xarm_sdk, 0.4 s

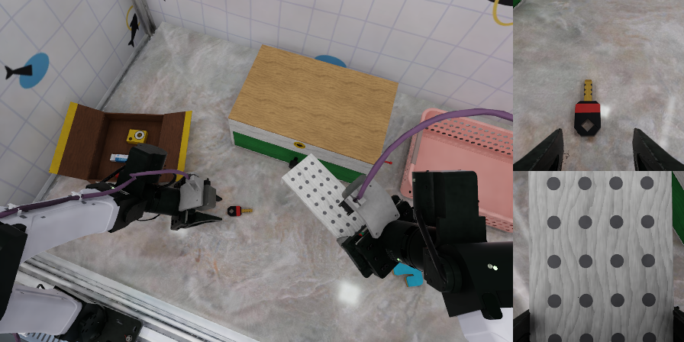R 318 -116 202, 24 41 -88, 88 -48 1, 74. L 299 156 56, 30 -78 -56, -93 -38 3, 42. Camera 144 0 753, 36 14 -92, 35 -94 0
right.set_servo_cartesian([318.4, -115.8, 201.9, 179.1, -28.0, 61.7])
right.set_gripper_position(677)
left.set_servo_cartesian([298.6, 155.9, 55.9, 177.0, -56.2, -65.3])
left.set_gripper_position(387)

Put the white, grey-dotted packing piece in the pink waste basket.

right.set_servo_cartesian([371.9, -166.1, 208.9, 179.1, -24.6, 46.3])
right.set_gripper_position(578)
left.set_servo_cartesian([306.4, 156.0, 61.5, 179.5, -59.3, -66.1])
left.set_gripper_position(381)
